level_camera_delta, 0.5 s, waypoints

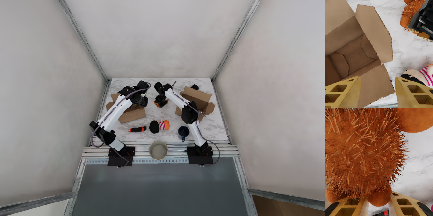R -23 890 528, -26 97 0, 74 20 -64, 21. L -142 725 458, 2 92 40, 98 7 -21, 40. Camera 984, 1 87 49, 100 -1 0

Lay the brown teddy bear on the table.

R494527501502499500479 L500500500500500500501
